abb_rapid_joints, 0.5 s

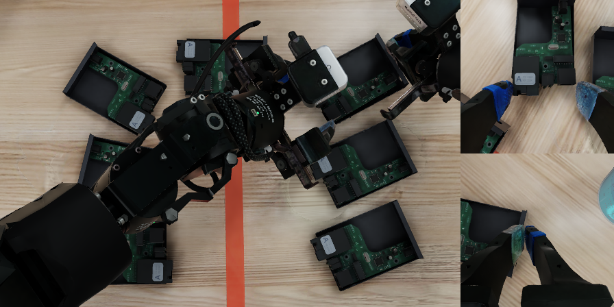R joints 39 29 -59 30 35 33 -3, 388 -183 37, 49 42 -76, 66 -75 0, 0. L joints -35 -1 67 41 -26 -15 14, 326 -91 32, 35 -61 -71, -87 -49 -2, 58. Camera 152 -7 705, 17 1 -99, -1 -100 -1
T_ROB_R: MoveAbsJ [39.3,28.7,-58.8,29.8,34.7,33.5,-3.0], vmax, fine, tool0;
T_ROB_R: g_MoveTo 0.0;
T_ROB_L: MoveAbsJ [-34.6,-1.4,67.2,41.4,-25.7,-14.6,14.2], vmax, fine, tool0;
T_ROB_L: g_MoveTo 58.3;

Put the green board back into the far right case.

T_ROB_L: MoveAbsJ [-37.2,1.8,68.3,32.4,-24.9,-19.6,8.9], vmax, fine, tool0;
T_ROB_L: g_MoveTo 41.5;
